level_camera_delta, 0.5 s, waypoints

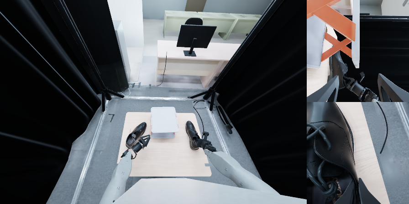R 460 912 233, 17 81 56, 97 -5 -22, 6. L -9 821 231, 74 0 67, -1 -100 0, 52. Base. Head 0 52. Camera 995, 3 81 58, 100 -3 0

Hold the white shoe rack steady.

R491484489498497501494 L511505517500500501499 B500500500
